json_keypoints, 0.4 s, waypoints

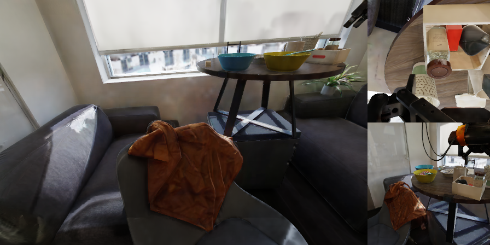R 505 -551 151, 48 -2 -88, 7 100 1, 85. Camera 191 530 144, 77 -42 -49, -50 -86 -5
{"arm": {"points": [447.1, -548.3, 255.9, 501.5, -603.5, 150.3, 508.6, -498.7, 151.4]}}

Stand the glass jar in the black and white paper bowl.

{"arm": {"points": [453.5, -562.8, 254.5, 510.5, -617.8, 150.1, 515.7, -512.9, 150.5]}}
